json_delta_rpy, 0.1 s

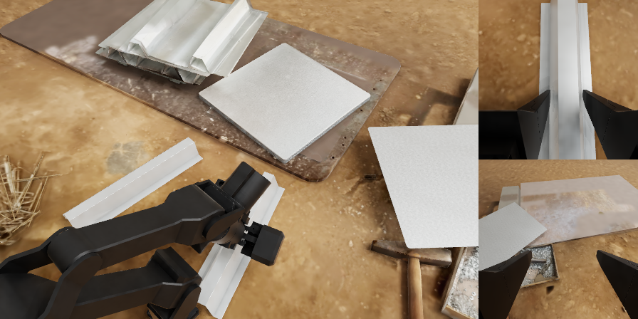R 351 -257 294, 77 -3 -64, -2 -100 2, 86. L 183 272 23, 44 15 -89, 31 -95 0, 38. Camera -114 -11 723, 47 44 -76, 68 -73 0

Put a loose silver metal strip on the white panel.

{"left": {"position": {"x": -0.7, "y": 0.0, "z": 2.7}, "grip": 0.30}}
